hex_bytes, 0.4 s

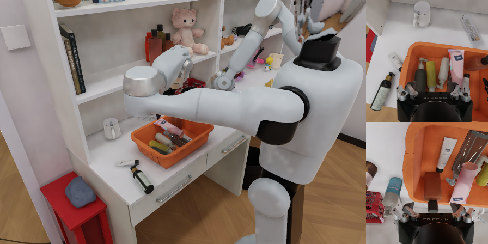R 27 665 1202, -57 71 42, -59 1 -81, 86. L -90 593 1021, -25 94 22, 59 -3 81, 75. Camera 835, 0 53 85, 100 0 0

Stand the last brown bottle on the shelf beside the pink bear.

8668408377FA8337FF25C800800800800800800465
